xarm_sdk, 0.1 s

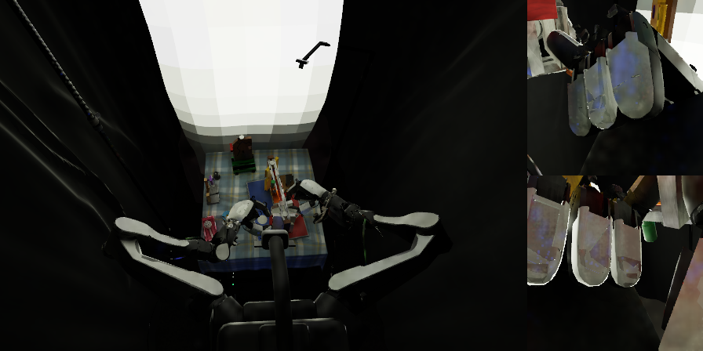R 353 -77 149, -30 94 -13, -95 -30 0, 11, tips 41 93 68, 45 61 78, 26 79 3, 39 82 -12, 57 74 -22. L 294 3 149, -4 -95 -31, 100 -4 0, 32, tips 23 -101 81, 24 -48 85, 19 -76 14, 35 -76 4, 52 -75 -7. Camera -126 46 1162, 52 -3 -85, -4 -100 1
right.set_servo_cartesian([353.0, -77.0, 149.2, 178.7, 82.3, -73.5])
right.set_gripper_position(102)
right.move_thumb(40.6, 93.0, 68.1)
right.move_index(44.6, 61.0, 78.0)
right.move_middle(25.8, 79.4, 3.4)
right.move_ring(39.1, 81.9, -12.1)
right.move_little(56.7, 73.6, -21.6)
left.set_servo_cartesian([294.3, 3.2, 148.7, -179.7, 72.0, 88.0])
left.set_gripper_position(286)
left.move_thumb(22.7, -101.4, 80.8)
left.move_index(23.8, -47.9, 85.5)
left.move_middle(18.8, -76.1, 14.4)
left.move_ring(35.1, -75.5, 3.6)
left.move_little(51.8, -74.9, -7.0)

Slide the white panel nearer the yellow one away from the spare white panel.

right.set_servo_cartesian([361.5, -77.1, 149.2, 177.3, 81.9, -75.4])
right.set_gripper_position(0)
right.move_little(56.6, 73.6, -21.6)
left.set_servo_cartesian([294.4, 3.1, 149.0, -179.9, 72.0, 87.9])
left.set_gripper_position(272)
left.move_thumb(22.8, -101.0, 80.7)
left.move_index(23.8, -48.2, 85.4)
